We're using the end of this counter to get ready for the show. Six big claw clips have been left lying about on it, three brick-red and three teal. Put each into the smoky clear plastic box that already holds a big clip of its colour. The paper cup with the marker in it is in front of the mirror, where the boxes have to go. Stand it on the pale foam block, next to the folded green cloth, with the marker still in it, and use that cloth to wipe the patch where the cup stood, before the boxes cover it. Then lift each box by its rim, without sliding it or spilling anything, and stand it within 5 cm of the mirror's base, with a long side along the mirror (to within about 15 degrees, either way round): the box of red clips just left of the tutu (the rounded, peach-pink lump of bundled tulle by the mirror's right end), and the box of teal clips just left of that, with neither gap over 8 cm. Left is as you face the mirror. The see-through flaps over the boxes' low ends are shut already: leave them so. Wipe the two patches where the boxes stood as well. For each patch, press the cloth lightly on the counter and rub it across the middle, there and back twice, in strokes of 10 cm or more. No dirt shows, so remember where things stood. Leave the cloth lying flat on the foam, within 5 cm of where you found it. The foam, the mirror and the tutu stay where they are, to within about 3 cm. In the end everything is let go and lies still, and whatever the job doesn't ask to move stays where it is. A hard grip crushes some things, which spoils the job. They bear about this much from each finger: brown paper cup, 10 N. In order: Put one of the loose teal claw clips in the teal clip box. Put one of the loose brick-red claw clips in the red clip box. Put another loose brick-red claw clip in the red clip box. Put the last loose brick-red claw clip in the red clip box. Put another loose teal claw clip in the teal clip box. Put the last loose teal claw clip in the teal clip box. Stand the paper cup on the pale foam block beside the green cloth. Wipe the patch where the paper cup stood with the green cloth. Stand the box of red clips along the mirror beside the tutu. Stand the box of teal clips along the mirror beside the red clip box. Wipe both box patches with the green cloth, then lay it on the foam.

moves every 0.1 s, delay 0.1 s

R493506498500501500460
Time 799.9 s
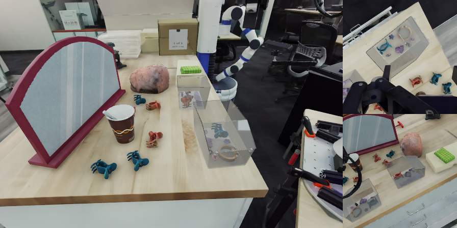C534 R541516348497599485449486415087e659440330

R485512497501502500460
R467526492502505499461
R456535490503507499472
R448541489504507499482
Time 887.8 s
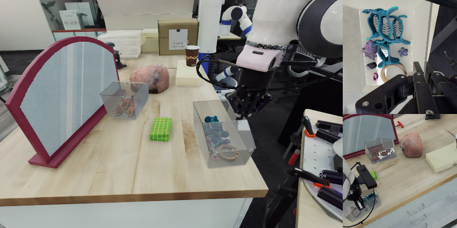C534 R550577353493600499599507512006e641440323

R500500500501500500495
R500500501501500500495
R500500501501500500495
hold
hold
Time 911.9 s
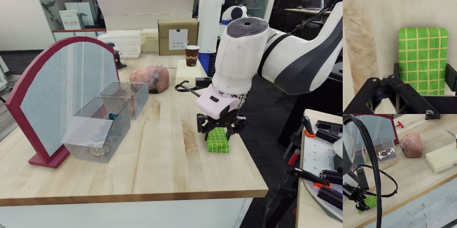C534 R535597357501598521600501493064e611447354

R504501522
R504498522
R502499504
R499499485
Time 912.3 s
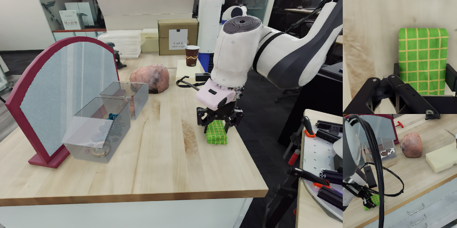C534 R536597365501598521600500493064e612447356

R499501474
R499502479
R499502482
R499503479
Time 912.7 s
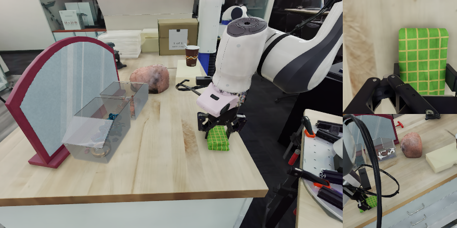C534 R535597357501598521600501493064e611447354

R499503476
R499500477
R498503468e493502492
R498503464
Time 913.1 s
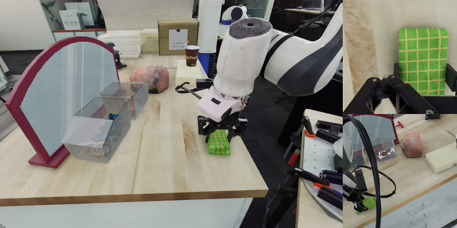C534 R535596352501598521600500493064e611447353

R497507468e489505494
R498505464
R500500500500500500490
R500500500500500500490
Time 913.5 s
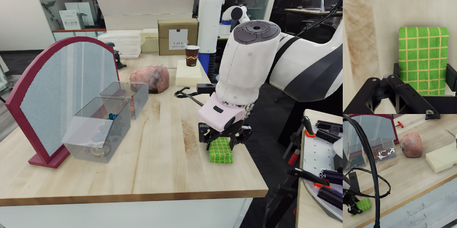C534 R534597345501598521600501494064e610447352

R502500504
hold
hold
hold
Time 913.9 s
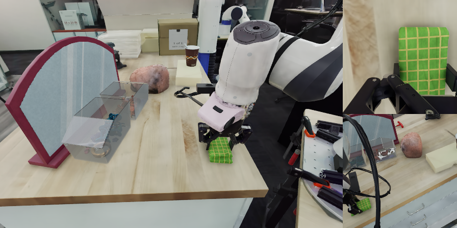C534 R534597345501598521600501493064e610447352

hold
R501500499500500500514
R500499500500500500508
R500495500500500500508
R499490500
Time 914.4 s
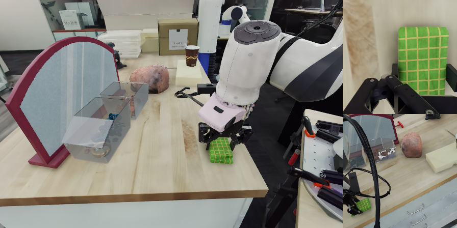C534 R535597345501598521600501493072e610447352

R500492501500500500460
R501497502500500500460
R500501501500500500460
R500501501500500500460
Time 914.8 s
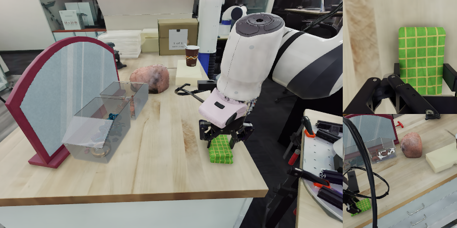C534 R535594345500598521600501493064e612446350

R500491501500500500460
R500482501500500500460
R499474489
R499474476
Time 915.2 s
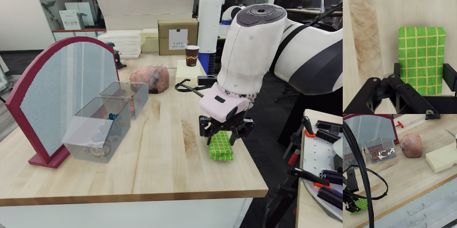C534 R534590344500598521600501493064e615444348

R499493473500500498490
R499509482
R498524493
R496525500
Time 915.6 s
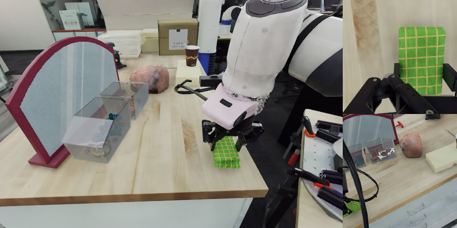C534 R535589335502598521600499493064e616444345

R496515502
R497508501
R497503501
R498505501
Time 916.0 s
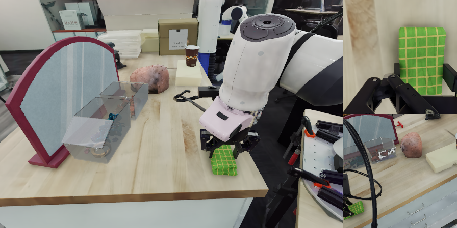C534 R534594335502598521600500493064e610446349

R498505501
R499504501
R499504501
R499504500
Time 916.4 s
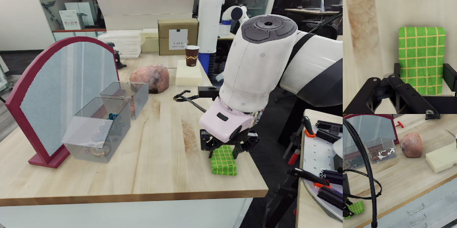C534 R534594335501598521600500493064e610446349

R499504500
R499504501
R499504501
R499504501
R499504501
R499502501
R500500509
R500499518
R501499524
R501500522
R501502520
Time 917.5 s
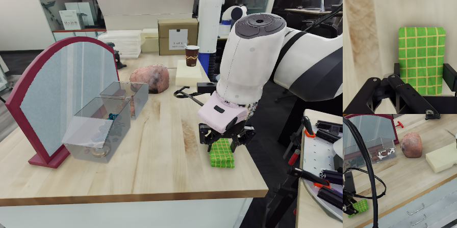C534 R535594342502598521600500493064e611446350

R501502522
R501502523
R502503523
R502503522
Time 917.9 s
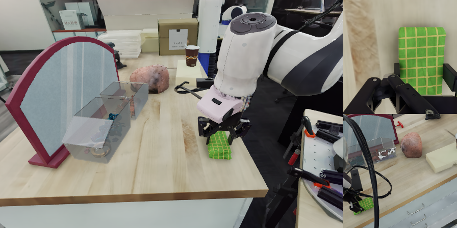C534 R535594350502598521600500493064e612446352

R503501525e502500505
R502500532
R503501525
R502501530
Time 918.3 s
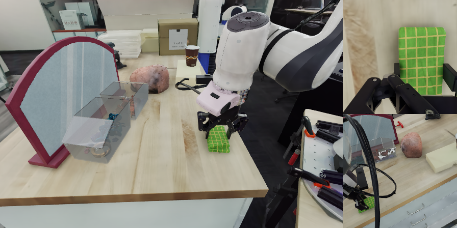C534 R536594358502598521600500493064e613446353

R500502521
R500503501
R499504489
R498503479
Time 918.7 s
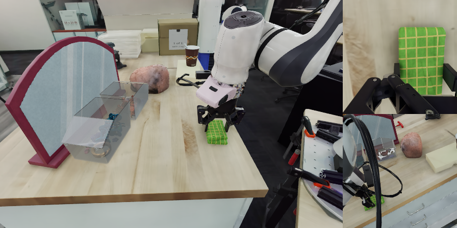C534 R536595363501598521600500493064e614446355

R498502475
R499502477
R499504479
R499504479
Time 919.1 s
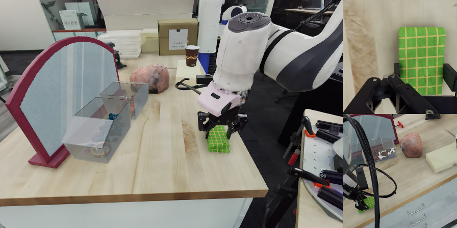C534 R535595354501598521600500493064e613446353

R499501478
R499499477
R498501470e495502495
R497502466
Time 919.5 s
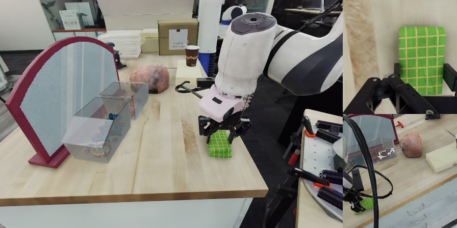C534 R535595347501598521600500493064e612446351

R497502483
R496503485
R497503479
R500503493
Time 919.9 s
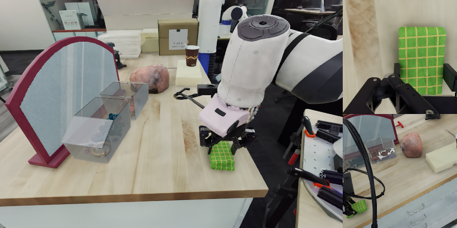C534 R534595338501598521600500493064e610446350

R501505513
R501505525
R503506526
R505505524
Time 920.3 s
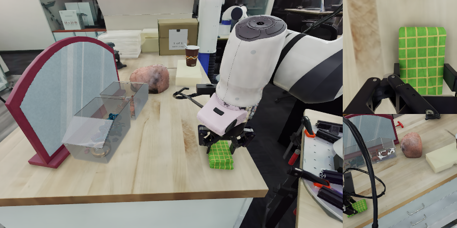C534 R534595342501598521600501493064e610447350

R505506525
R505504526
R505505526e500501507
R504505531
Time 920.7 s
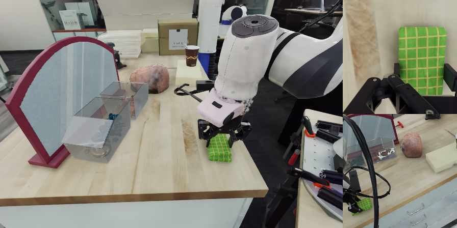C534 R535595351501598521600500493064e611446352

R503502523
R505501522e503499504
R504502529
R502501525
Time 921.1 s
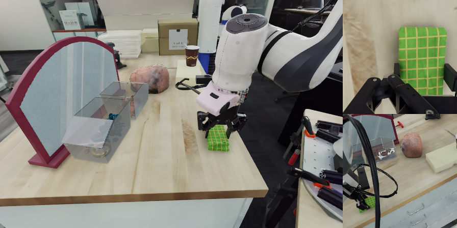C534 R535595357502598521600500493064e613446354

R502501530
R500502505
R499503484
R498503476
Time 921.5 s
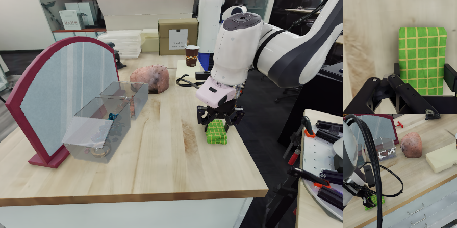C534 R536595363501598521600500493064e613446355

R499501478
R499499480
R499500479
R498501480
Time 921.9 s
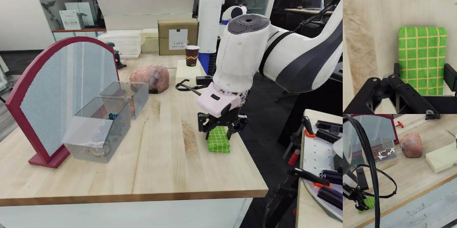C534 R535595353501598520600500493064e612446353

R498502481
R497503481
R498504480
R498504487
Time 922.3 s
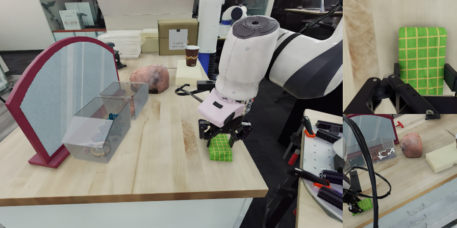C534 R535596346501598521600500493064e611446351

R499504488
R499504487
R499502484
R500501488e497501498
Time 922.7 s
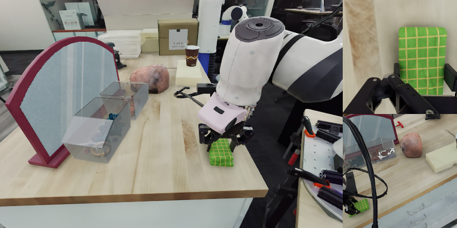C534 R534596342501598521600500493064e610447350

R499502488
R499500493
R498501494
R498501492
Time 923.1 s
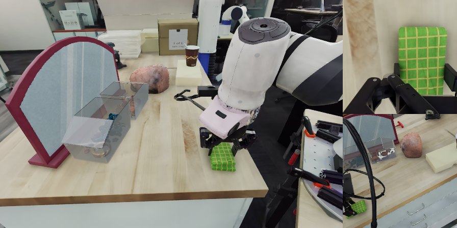C534 R534596338501598521600500493064e610447349

R498502493
R499502494
R499502496
R499502498
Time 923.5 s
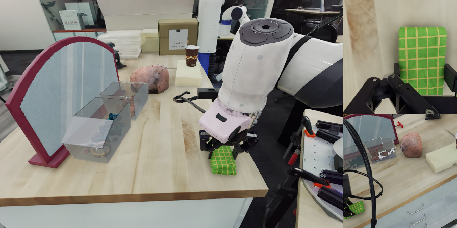C534 R534596335501598521600500493064e609447349

R499501500
hold
R500500500
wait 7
R500499500500500500514
R500498500500500500508
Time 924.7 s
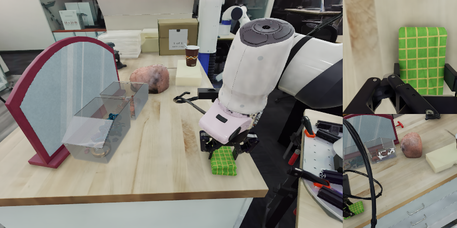C534 R534596335502598521600500493064e609447349

R500497500500500500508
R500495500
R500496501500500501460
R500497501500500501460
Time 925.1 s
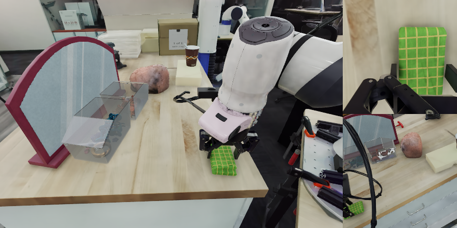C534 R534595335502598521600500493070e609447349

R500499500500500500460
R500499500500500500460
R500490500500499500460
R500482500500499500460
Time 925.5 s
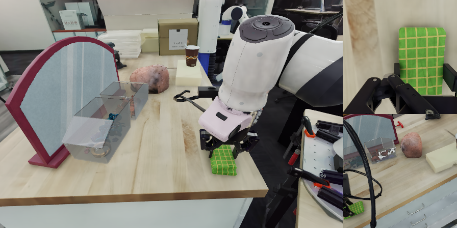C534 R534594335502598520600500493064e611446348

R500476516501502500490
R500478530501505500490
R498487551500507500490
R498495560499508500490
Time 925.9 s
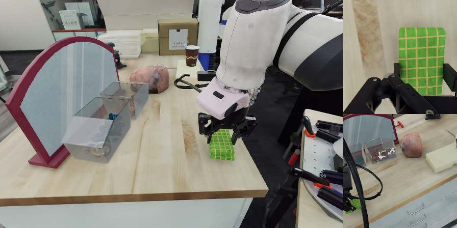C534 R533585347503598521599500486064e617443346

R497499564499508500490
R495499561500508501490
R495499559500508500490
R495499561501508500490
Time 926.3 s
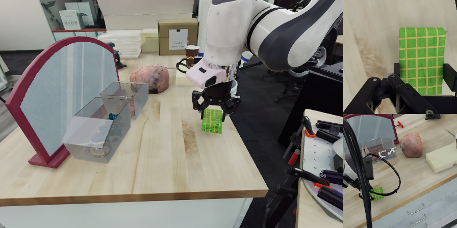C534 R533585371505598520597500475064e618444352

R495498563500508500490
R495498562500508500490
R495498562500508500490
R494498562501508500490
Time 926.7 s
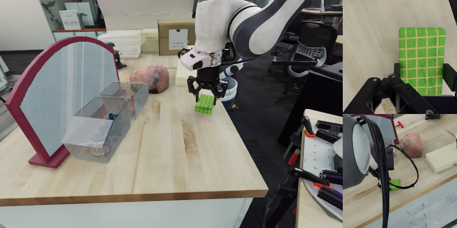C534 R531584400508598519592500461064e615447363

R495498562501508500490
R495498562500508499490
R495499560500508499490
R494500557500508500490
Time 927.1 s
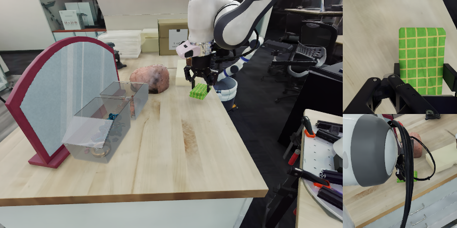C534 R530584427511598518586500449064e612453373

R496510537500505500490
R497518521
R498523505
R498520504
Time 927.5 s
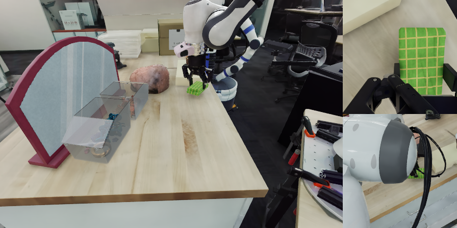C534 R529591437512598516584499445064e608458381

R499512501
R498506501
R498502502
R499503502
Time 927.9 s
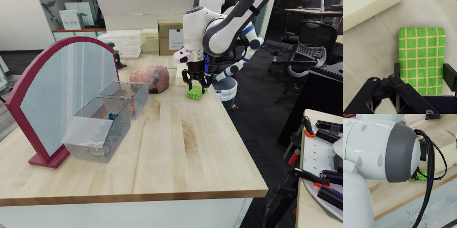C534 R529595437512598517584499445064e607461383

R499503501
R499503501
R499503501
R499503501
R499503501
R499503501
R499503501
R499503501
R499502501
R499501501
R494501494
R490501486
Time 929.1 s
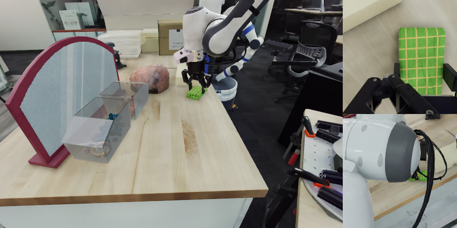C534 R529595437512598517584499445063e606461383

R486502481
R488503481
R489504483
R488501482
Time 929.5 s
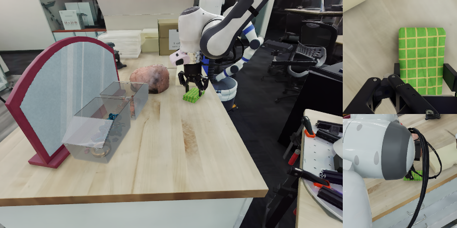C534 R525595432512598517584499445063e604461380

R482501474e491501492
R480503470
R489505484
R491504489
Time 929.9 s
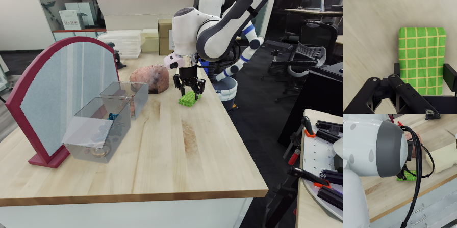C534 R520595422512598517584500445064e602461378

R487503482
R486504478
R488504480
R488505482
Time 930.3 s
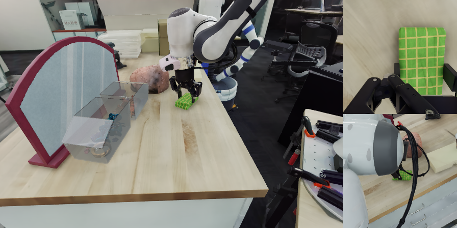C534 R515595416512598518584500445064e600462377

R497502495
R506500508
R513501518
R514502519
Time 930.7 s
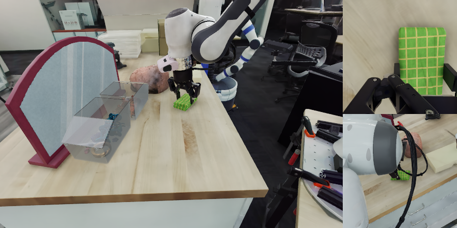C534 R515595416512598517584500445064e599462377

R512503515
R512502516
R513500518
R514501518
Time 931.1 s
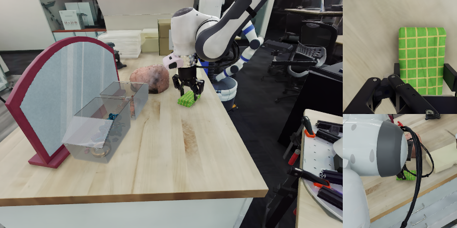C534 R520595424512598517584500445064e602461379

R513501517
R512500516
R512502517
R512500517
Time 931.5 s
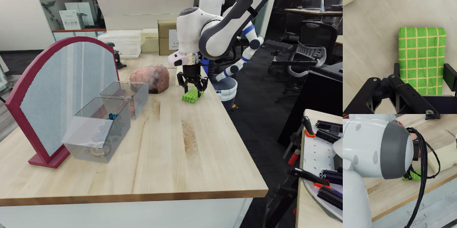C534 R524595431512598517584500445064e604461381

R512501517
R512503517
R502505503
R493505489
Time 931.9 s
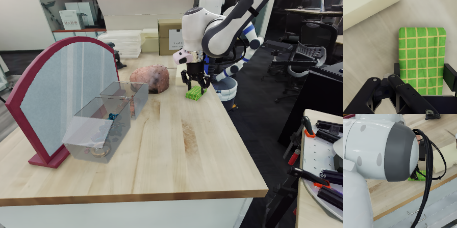C534 R529595437512598517584500445064e605461382

R487504479
R486505477
R488504480
R489502481
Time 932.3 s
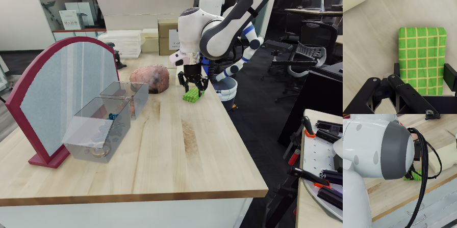C534 R524595431512598518584500445064e604461381

R488499479e494500493
R485499475
R488501480
R490503486
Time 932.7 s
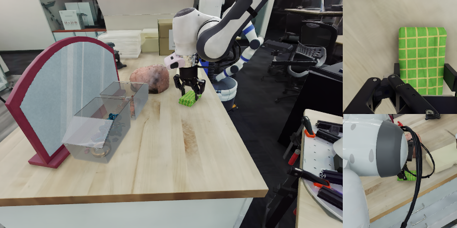C534 R520595422512598517584500446064e602461378

R488503485
R487505481
R487506481
R488505481
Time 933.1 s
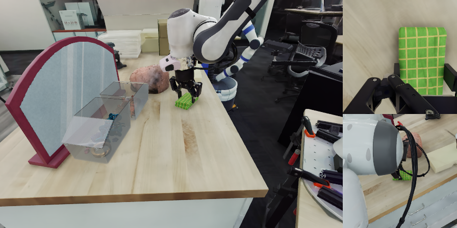C534 R515595417512598518584500445064e600462377

R497502494
R504501505e502499501
R508501510
R512501517
